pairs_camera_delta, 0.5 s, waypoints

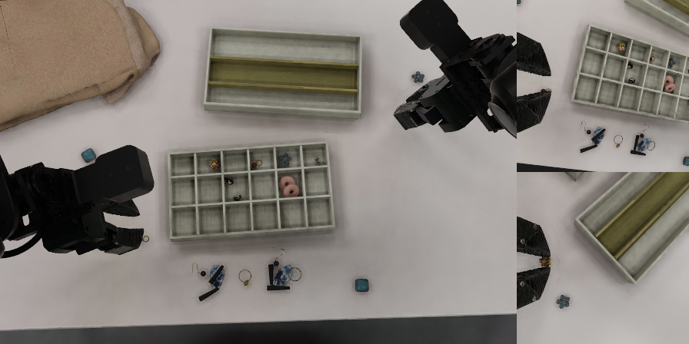R 216 -93 970, -23 1 97, 73 -65 18, 14. L -165 67 892, 34 15 93, 28 93 -25, 20. Camera 943, 0 -26 -97

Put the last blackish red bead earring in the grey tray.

R: position x=+3 y=-11 z=-26 rotation rx=+0.4 ry=+0.1 rz=+0.2 grip=-11 | L: position x=-17 y=+14 z=+4 rotation rx=-0.3 ry=+0.2 rz=+2.4 grip=+1
